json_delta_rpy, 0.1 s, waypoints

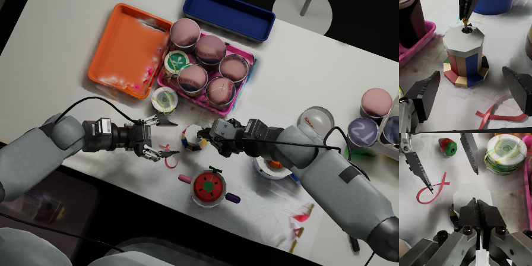R 376 128 85, 0 72 -70, 100 0 -1, 5. L 346 184 48, 37 -76 -53, -90 -44 1, 67. Camera 141 41 1317, 19 7 -98, 36 -93 0

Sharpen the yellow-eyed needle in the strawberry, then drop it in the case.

{"right": {"position": {"x": -2.5, "y": -0.6, "z": -3.2}, "rotation": {"roll": 0.0, "pitch": 0.1, "yaw": 0.1}, "grip": 0.00}, "left": {"position": {"x": 1.3, "y": -3.0, "z": -0.7}, "rotation": {"roll": -0.5, "pitch": -0.2, "yaw": -0.6}, "grip": 0.68}}
